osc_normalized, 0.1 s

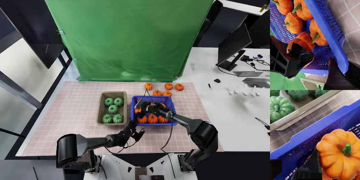R 329 -5 101, 41 42 -81, 82 -56 12, 73. L 225 43 92, 66 -28 -70, -52 50 -69, 19. Camera -68 57 852, 62 -3 -78, -1 -100 3

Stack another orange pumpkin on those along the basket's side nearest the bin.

[0.001, -0.001, -0.025, 0.000, 0.000, 0.000, -0.35, 0.000, 0.000, 0.000, 0.000, 0.000, 0.000, 0.73]
